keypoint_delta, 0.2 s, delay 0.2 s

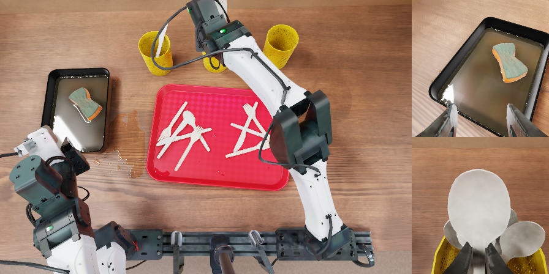R 18 662 506, 2 74 67, 100 -3 -1, 10. L -350 627 170, -42 52 75, 87 0 49, 42. Camera 790, -1 96 29, 100 1 0

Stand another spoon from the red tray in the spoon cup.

R506510503515501498495501497 L500500500496501498504501502
